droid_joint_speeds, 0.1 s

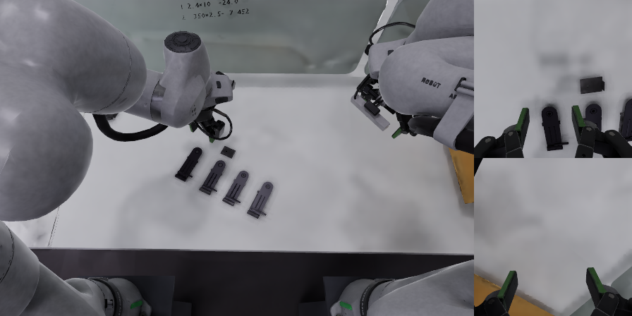R joints 19 -27 -19 -152 -10 126 -120, 386 -309 237, 0 0 -100, 77 64 0, 90. L joints -32 14 8 -138 -5 153 14, 454 106 66, 0 -1 -100, -53 -85 1, 60. Camera 3 2 849, 43 1 -90, 0 -100 -1

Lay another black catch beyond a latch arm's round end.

[0.00, 0.00, 0.00, 0.00, 0.00, 0.00, 0.01, 0.00, 0.50, -0.01, 0.04, 0.06, -0.03, -0.08, 1.40, 0.29]
